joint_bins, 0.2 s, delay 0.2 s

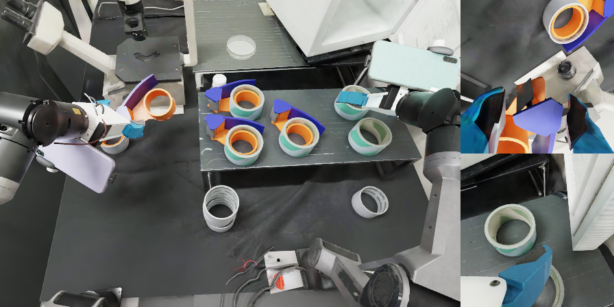R joints -28 66 -67 7 51 128, 327 -435 237, 62 -32 -71, -44 -90 2, 113. L joints -14 78 -77 6 61 -22, 392 157 193, 56 -12 -82, 56 79 26, 56. Camera -3 5 714, 45 -14 -88, -18 -98 7

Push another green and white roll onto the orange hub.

129 128 128 127 128 129 213 128 128 128 128 128 128 45
